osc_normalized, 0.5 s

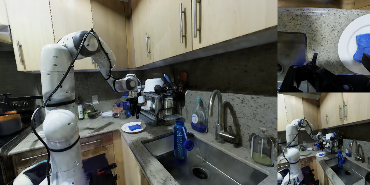R 454 248 145, 0 -7 -100, 5 100 -7, 85. Camera 77 -565 453, 46 88 -12, 88 -47 -7

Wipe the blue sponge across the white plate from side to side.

[0.081, 0.310, -0.286, 0.054, 0.006, 0.021, -0.99]
